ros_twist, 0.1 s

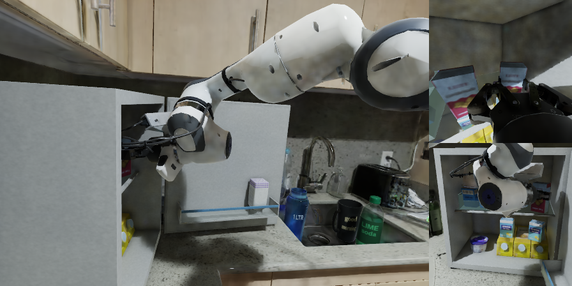R 824 143 327, 92 34 -17, 34 -94 0, 57. Camera 164 495 489, 63 -76 -17, -76 -65 6

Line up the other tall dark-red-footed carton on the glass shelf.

twist: {linear: {x: -0.118, y: -0.024, z: 0.024}, angular: {x: -0.02, y: 0.01, z: 0.45}}
gripper: {position: 0.018}
